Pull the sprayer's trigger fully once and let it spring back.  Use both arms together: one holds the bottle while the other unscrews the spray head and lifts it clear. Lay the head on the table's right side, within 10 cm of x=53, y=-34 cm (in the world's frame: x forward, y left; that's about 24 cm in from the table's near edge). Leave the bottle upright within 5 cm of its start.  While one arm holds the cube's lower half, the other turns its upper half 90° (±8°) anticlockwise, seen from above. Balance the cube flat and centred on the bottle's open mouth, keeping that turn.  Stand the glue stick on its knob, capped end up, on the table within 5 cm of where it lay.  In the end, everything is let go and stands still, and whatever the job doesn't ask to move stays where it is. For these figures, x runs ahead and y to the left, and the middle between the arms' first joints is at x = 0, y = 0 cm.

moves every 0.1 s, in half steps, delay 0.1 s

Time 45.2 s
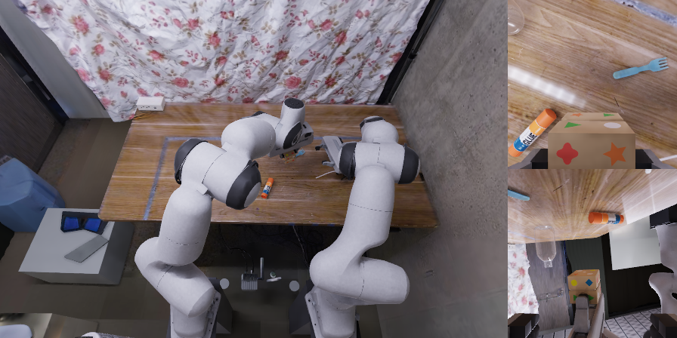C556 R571745434402495482518490402076e590666368 L537740431502600498593498537048e479637340

R411466501507518514500 L410462505503524507490
R427470497505516511500 L427470505503520507490
R426470496505516511500 L422476506503518507490
R422468499504518512500 L416484507503518507490
R413466500506518513500 L405488509503520507490
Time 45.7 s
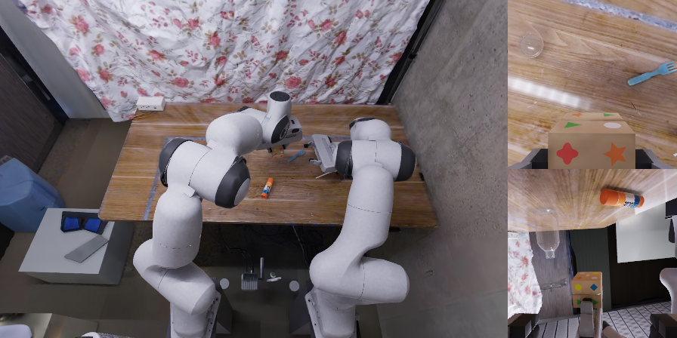C556 R556742435402487487514493401076e585662367 L523734432503600498597498525048e471632338

R428472496505516511500 L421492507503516507490
R426472496503516509500 L415492509506516506490
R423470497505516511500 L413490507506518506490
R415468499504518512500 L404490511506520506490
R431472495503516509500 L421492510506514506490
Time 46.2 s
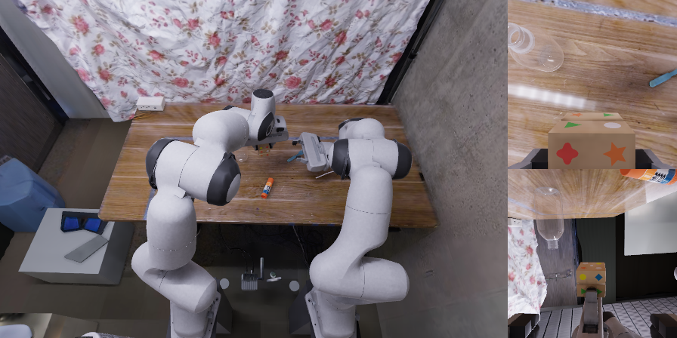C556 R542739437402480492509496400076e581659367 L508733434503600497599498515048e466629336

R427476495503514507500 L417492512507514507490
R424476495503516507500 L415492513508516506490
R421476496504516508500 L411492515508518506490
R411478494503514507500 L408492516508518506490
R406482493503512507500 L411490515506518506490
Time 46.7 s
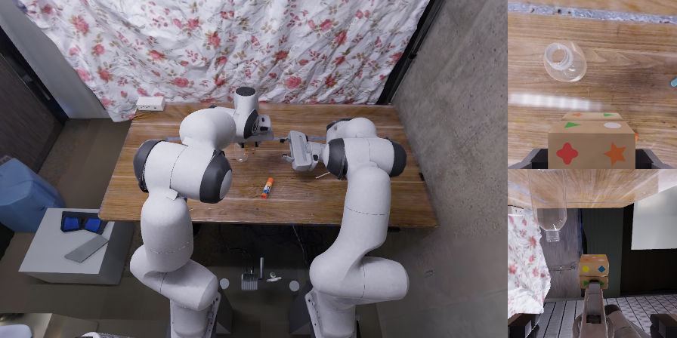C556 R527737438403475496505498400076e576658366 L493732436503600497600497505048e461627335

R402484492502512504500 L438492510506512506490
R405488492501510503500 L462494506506508506490
R433488492502510501500 L483496503506504506490
R443490491500510500500 L492498502506504506490
R454492493500510500500 L493498503506502506490
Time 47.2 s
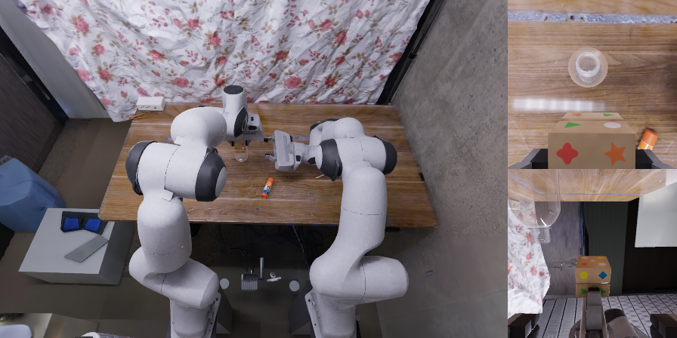C556 R510736438404472497503499400076e571657366 L485731437503600497600497500048e458626335

R457492493500510500500 L493498503506502506490
R459492492500508500500 L494496501506502506490
R462494492501508498500 L497496501
R468494493501508498500
R473494494501508498500
